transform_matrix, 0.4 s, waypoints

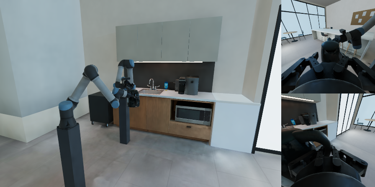R 513 -60 203, 63 69 -36, 73 -68 -1, 23. L 336 131 281, 69 -68 -27, -70 -71 -1, 75. Camera 1099 -1557 611, -33 92 -22, 94 34 0
right matrix: 0.252 0.732 0.634 0.513 0.252 -0.682 0.687 -0.060 0.934 -0.014 -0.356 0.203; gripper: 0.023
left matrix: 0.185 -0.705 0.685 0.336 -0.200 -0.710 -0.676 0.131 0.962 -0.012 -0.272 0.281; gripper: 0.075

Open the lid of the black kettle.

right matrix: 0.244 0.736 0.631 0.511 0.253 -0.676 0.692 -0.057 0.936 -0.009 -0.351 0.206; gripper: 0.000
left matrix: 0.182 -0.705 0.685 0.335 -0.195 -0.709 -0.678 0.128 0.964 -0.010 -0.266 0.282
